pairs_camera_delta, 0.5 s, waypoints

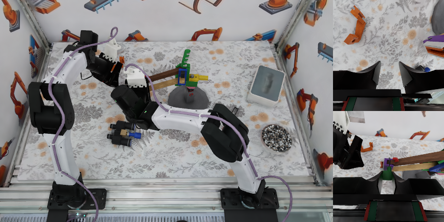R -96 -89 968, 2 -70 71, 100 -3 -7, 27. L -228 -126 1055, 41 12 91, 78 47 -41, 57. Camera 948, 1 -50 -87

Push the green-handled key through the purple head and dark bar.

R: position x=-1 y=+10 z=+1 rotation rx=-0.9 ry=+23.7 rz=-14.9 grip=-27 | L: position x=-31 y=-56 z=+28 rotation rx=+9.6 ry=-18.5 rz=-22.3 grip=+1
